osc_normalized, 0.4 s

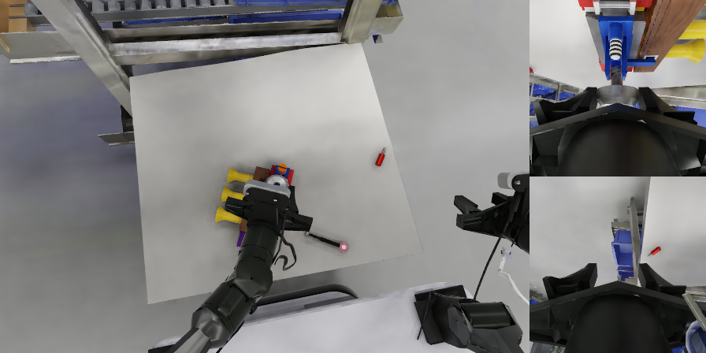R 208 -326 151, 57 -7 -82, 11 99 -1, 57. L 313 28 94, 74 -37 -57, 43 90 -3, 48. Camera 161 84 750, 27 -6 -96, -19 -98 1

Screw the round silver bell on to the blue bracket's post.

[0.000, 0.000, 0.000, 0.000, 0.000, 0.000, -0.31, 0.003, -0.003, -0.060, 0.000, 0.000, 0.000, 0.92]
